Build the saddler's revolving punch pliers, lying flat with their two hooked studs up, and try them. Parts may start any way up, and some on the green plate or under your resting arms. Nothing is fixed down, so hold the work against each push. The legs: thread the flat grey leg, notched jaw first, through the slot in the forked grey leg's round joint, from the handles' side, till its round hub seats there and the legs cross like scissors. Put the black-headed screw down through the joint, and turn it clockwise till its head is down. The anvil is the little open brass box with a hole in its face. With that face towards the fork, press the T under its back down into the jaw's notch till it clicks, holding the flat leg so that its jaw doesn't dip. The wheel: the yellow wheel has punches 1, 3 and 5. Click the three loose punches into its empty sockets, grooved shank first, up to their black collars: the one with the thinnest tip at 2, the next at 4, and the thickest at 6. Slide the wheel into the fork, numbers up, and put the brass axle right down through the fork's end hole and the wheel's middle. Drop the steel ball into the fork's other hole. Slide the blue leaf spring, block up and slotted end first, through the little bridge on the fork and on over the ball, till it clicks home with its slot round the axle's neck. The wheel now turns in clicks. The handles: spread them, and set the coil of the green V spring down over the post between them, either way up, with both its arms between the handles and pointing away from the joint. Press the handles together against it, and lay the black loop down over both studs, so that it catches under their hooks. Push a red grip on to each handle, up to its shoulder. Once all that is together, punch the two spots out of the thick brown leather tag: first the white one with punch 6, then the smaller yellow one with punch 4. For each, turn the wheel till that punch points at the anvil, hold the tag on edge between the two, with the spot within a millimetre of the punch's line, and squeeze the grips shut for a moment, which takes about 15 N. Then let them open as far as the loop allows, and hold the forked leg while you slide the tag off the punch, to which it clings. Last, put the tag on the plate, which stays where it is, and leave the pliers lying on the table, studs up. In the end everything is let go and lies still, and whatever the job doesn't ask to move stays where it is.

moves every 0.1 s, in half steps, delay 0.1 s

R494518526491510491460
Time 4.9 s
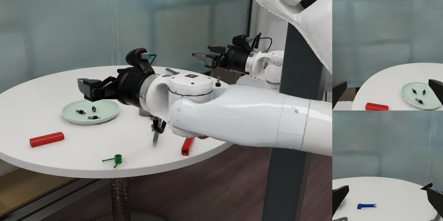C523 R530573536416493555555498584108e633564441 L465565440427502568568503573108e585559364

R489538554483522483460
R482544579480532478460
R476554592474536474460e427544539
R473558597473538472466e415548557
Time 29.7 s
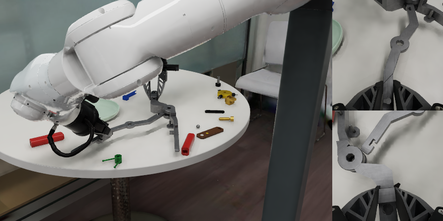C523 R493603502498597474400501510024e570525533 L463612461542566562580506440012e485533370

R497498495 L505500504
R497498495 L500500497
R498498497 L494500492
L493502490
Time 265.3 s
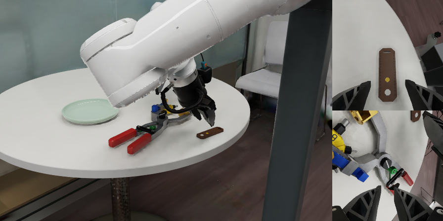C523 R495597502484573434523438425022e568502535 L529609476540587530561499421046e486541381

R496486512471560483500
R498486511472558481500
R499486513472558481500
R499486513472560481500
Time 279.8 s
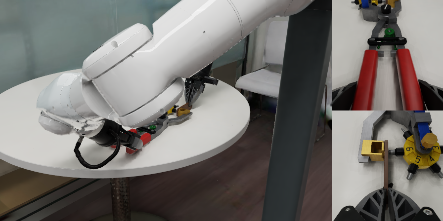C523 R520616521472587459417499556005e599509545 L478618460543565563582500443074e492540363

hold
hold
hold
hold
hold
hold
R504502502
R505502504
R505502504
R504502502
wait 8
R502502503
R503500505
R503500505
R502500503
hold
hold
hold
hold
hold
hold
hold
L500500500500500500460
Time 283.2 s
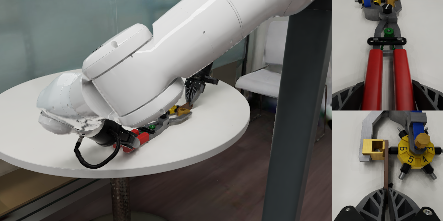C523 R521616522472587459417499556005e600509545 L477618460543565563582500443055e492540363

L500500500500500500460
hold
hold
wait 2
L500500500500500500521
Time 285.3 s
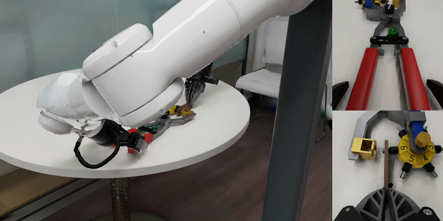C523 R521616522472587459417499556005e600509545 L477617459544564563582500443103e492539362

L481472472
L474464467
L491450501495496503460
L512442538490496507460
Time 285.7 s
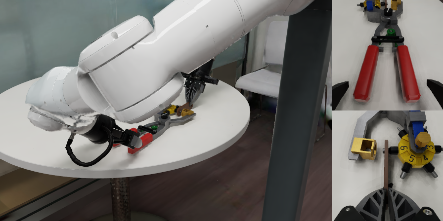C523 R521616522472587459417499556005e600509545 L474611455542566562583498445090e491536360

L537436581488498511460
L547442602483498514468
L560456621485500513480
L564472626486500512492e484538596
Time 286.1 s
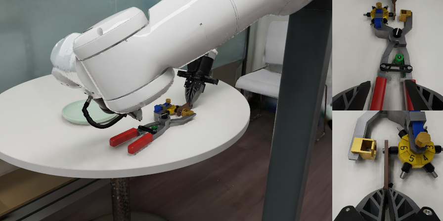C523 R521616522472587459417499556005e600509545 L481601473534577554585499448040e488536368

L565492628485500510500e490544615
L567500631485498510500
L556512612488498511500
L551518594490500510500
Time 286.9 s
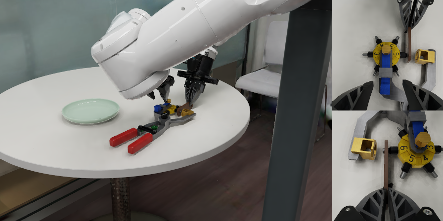C523 R521616522472587459417499556005e600509545 L496603503525587543587500450039e488543398

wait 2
L504518512500504500500
L508534521500508500500
L509530516
L506524513
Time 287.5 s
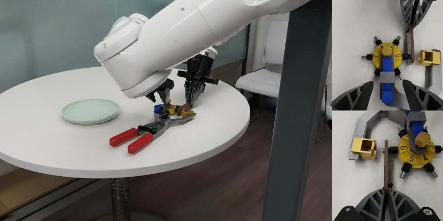C523 R521616522472587459417499556005e600509545 L497608506526587542585500447039e489544401

L506524513
L509522509
L509520506
L505518507
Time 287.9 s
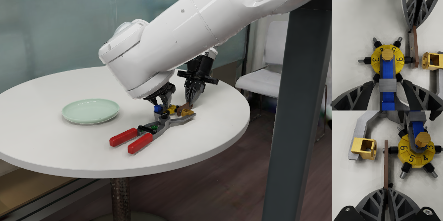C523 R521616522472587459417499556005e600509545 L498611508526587543585500447039e490545403

L504512502
L503506500
L502504499
L502504499500500500461
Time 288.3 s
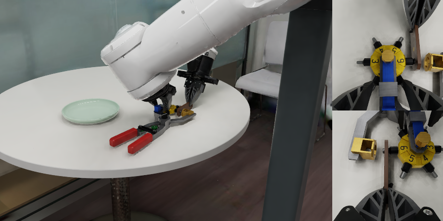C523 R521616522472587459417499556005e600509545 L498612509526587542585500447039e490546404

L500504497500500500461
L500502497500500500476
L500502497500500500479
L500504497500500500479
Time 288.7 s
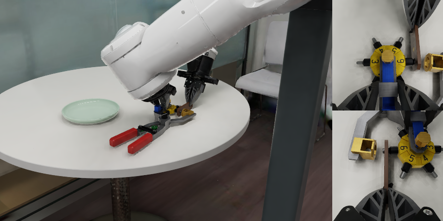C523 R521616522472587459417499556005e600509545 L498613509526587543585500447022e490546404

L500504497500500500479
R505500497
R507498495
R509498491
R508500490
R508500490
R508498490
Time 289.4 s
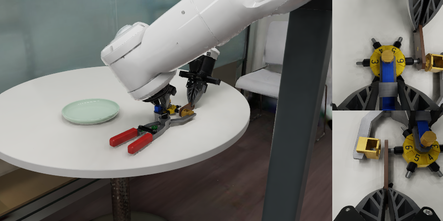C523 R523616521472587459417499556005e601508545 L498613509526586543585500447022e490546403

R507498493
R502500496
hold
hold
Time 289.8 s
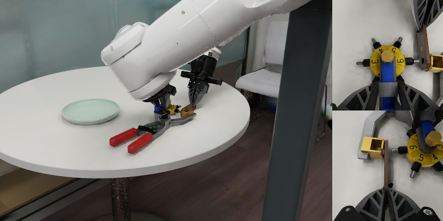C523 R524616520472587459417500556005e603508545 L498613509526586543585500447022e490546403

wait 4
R505496507
R511492516
R523490533 L500502500498500501514
R529488541 L500502500498500501509
R518492529 L497492495500500500507
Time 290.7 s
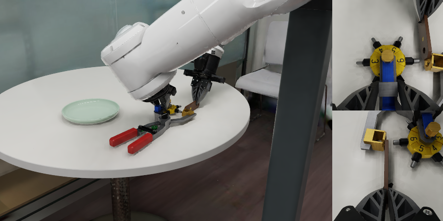C523 R529616525473587459417500555005e605508545 L498613508526587542585500447031e490546403

R501492512 L494480492
R492492503 L491468487
R492492503 L487458485
R495470506 L491462497497482500494
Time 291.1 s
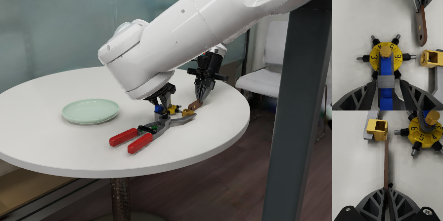C523 R530616526473587459417501556005e608507545 L497609505526587542585500447031e489545401

R498446511501504502496 L493474507493462497494
R508452529501504504496 L508480519492448496500
R519470541501504504496 L513480525492438496500
R518510536 L502484520484428499500e464426540
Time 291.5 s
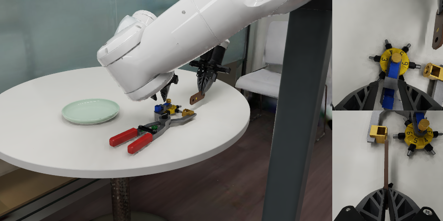C523 R533609531472587460418500557005e613506545 L498604509517587546596496473026e488544401

R507538524500504503496e500526500 L496492515477414499500e485454555
R502532510e497522500 L499500513472402498500e509486569
R495508506 L506506513468394496500e525502585
R489494505 L510514508464386494500e538508600
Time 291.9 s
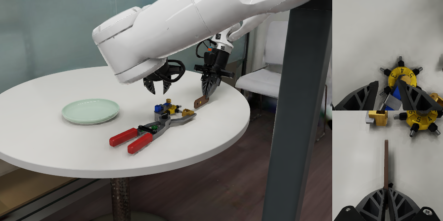C523 R535614533472587460419500558005e614508545 L496602516501587549599494508026e487540408

R491494504 L514522502459382490500e552512613
R492494503 L520532493458382488500e561512619
R491494501 L526534492461386486500e569508620
R491494501 L533528494469410487500e563500600
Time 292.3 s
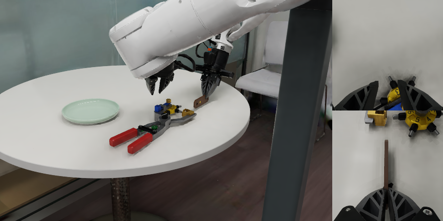C523 R535614533472587460419500558005e614508545 L494606517479595525570497571026e494541421

R491494501 L531516513485446493500
R491494501 L506506513496476498500
R492494503 L506498508
R494494502 L502496503
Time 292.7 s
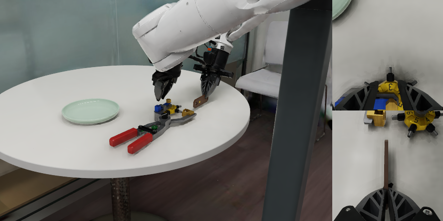C523 R534614534471587460419500559005e614508545 L498609518478597514552500585026e501541432

R496496501
R497496502
R497496502
R497496502
R497496502
R496496501
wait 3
L497518502
L493536507
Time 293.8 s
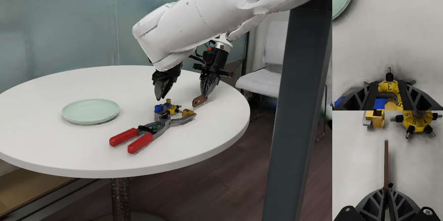C523 R534614534471587460419499559005e614508545 L498609519478597514552499585026e502541433

L491540504
L496534501
L497526500e502490510
L497520500e500486510
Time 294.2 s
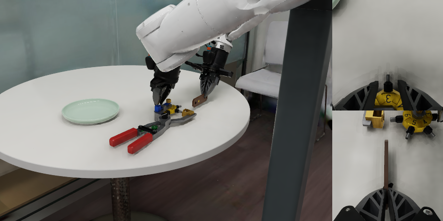C523 R534613534471587460419499559005e614508545 L497616520479597514552499585026e503541434

L493508500498500504475
L497504500498500501474
L501502502500500500487
L500502500500500500489
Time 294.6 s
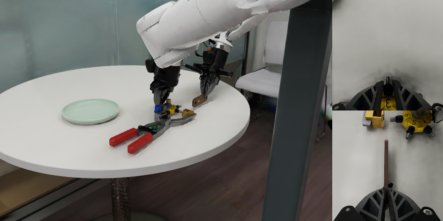C523 R534613534471587460419499559005e614508545 L496617520478597513552500585012e503540435

L500502500500500500489
L500502500500500500489
L505502507500526500490
L511502512500552500490
L511502512500562500490
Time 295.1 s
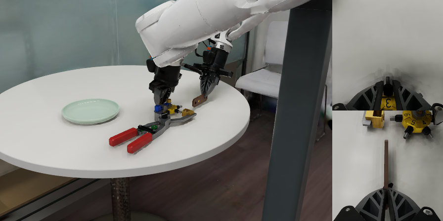C523 R534613534471587460419499559005e614508545 L497617522481597517567500574012e501539434

L511502509498562501490
L513502508500562503490
L513502505501562502490
L514502502500562500490
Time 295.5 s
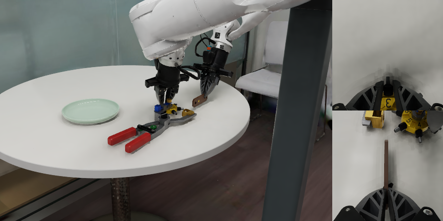C523 R534613534471587460419499559005e614508545 L501617524491597524593500535012e498534434

L514502500498562501490
L514502500498562501490
L513502498500562503490e490432524
L513502494500562503490e496426529
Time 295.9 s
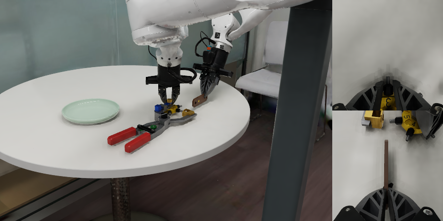C523 R534613534471587460419499559005e614508545 L506617525506596526599498485012e495525436

L511502492499564506490
L506502491499564506490
L503502491499564506490
L504502488499562506490
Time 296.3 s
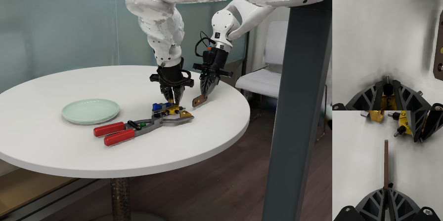C523 R534613534471587460419499559005e614508545 L509617524515596522584499446012e497516441

L504502485499562506490
L503502483498562504490
L500502483498564504490
L496502491500536503490
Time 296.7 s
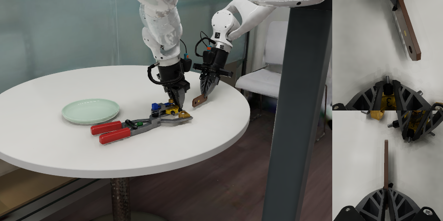C523 R534613534471587460419499559005e614508545 L512616521523596513551500414012e500512444

L491502497500508503490e498508497
L492502499500500503514e494508495
L494500499500498500512
L496502498500500500509
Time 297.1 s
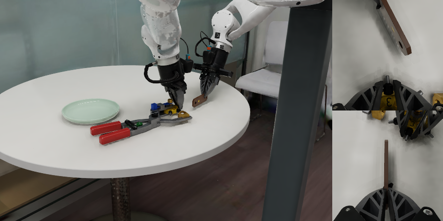C523 R534613534471587460419499559005e614508545 L511616520522597512548500412022e500513445

L496502498
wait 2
L495490496
L494478495
L489460495
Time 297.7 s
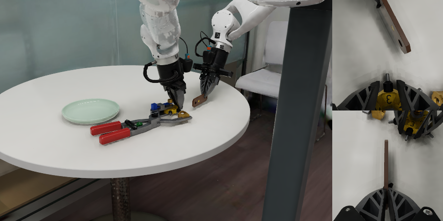C523 R534613534471587460419499559005e614508545 L511614520522597512547500412023e499511444

L488450494
L491466497
L494488499
hold
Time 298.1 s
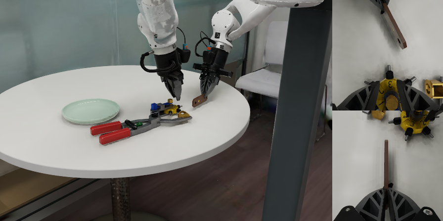C523 R534613534471587460419499559005e614508545 L509608519522597512547500412023e497507443

hold
L507518500500496500500
L512536504500492500500
L517540503499494498500
L514534502500494500500
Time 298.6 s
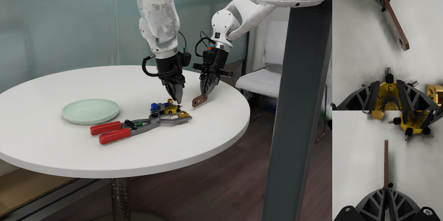C523 R534613534471587460419499559005e614508545 L510613520522597513551500414023e498510443

L509524503
L508518501
L504510502499498498477
L502506499500500500477
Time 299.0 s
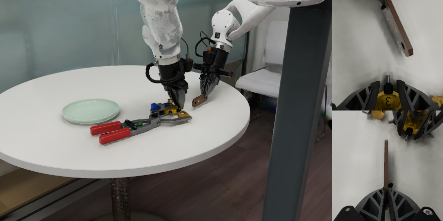C523 R534613534471587460419499559005e614508545 L512616521521597514553500415012e499512444

L502502499500500500489
L502502499500500500489
L502502499500500500489
L504502495500518500490
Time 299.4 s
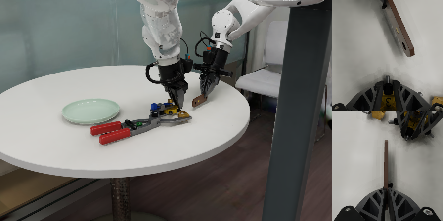C523 R534613534471587460419499559005e614508545 L512616521521597514553501415012e500513445

L508502490500536500490
L505502487498542501490
L505502487498542501490e509512506
L504502488498542501490e508514504
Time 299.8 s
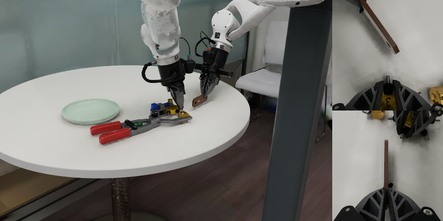C523 R534613534471587460419499559005e614508545 L513616518524597507526500403012e501513446

L502502489500540500490
L503502493500524500490
L500502497500506500490
L500502500500500500514
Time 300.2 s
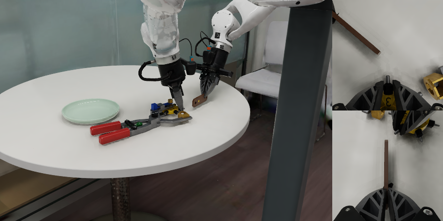C523 R534613534471587460419499559005e614508545 L513616517525597502509500400012e503514447

L500502500500500500512
L500502500500500500510
hold
hold
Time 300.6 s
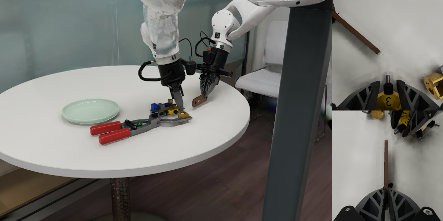C523 R534613534471587460419499559005e614508545 L513616517526597503509500400023e502514446

hold
L499488498
L494476499
L487458499
L483448500
L488464501
